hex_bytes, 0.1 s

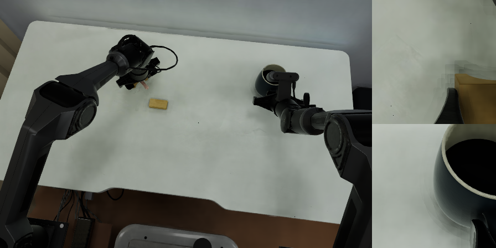R 267 772 365, 4 75 66, 100 0 -7, 18. L -156 808 438, -16 97 18, 81 2 59, 58. Camera 848, 0 94 33, 100 0 0

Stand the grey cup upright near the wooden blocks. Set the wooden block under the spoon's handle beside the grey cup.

7ED7CC7EF83F7FF7B7FFF7DF7F47D17EC80D835D15
